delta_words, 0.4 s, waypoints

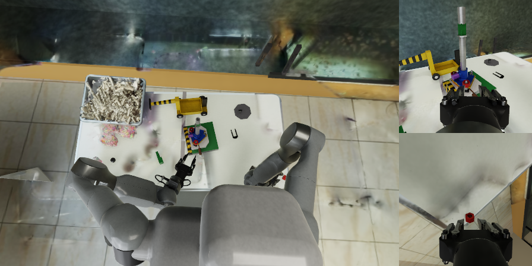R 465 1349 195, 64 75 14, 42 -50 76, 35. L -21 1244 292, 38 43 82, 91 0 -42, 37. Camera 1388, 1 95 31, 100 -1 0

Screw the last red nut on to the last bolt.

R right 21 down 25 away 3 tipaway 0 open 2 L tipaway 0 open 1
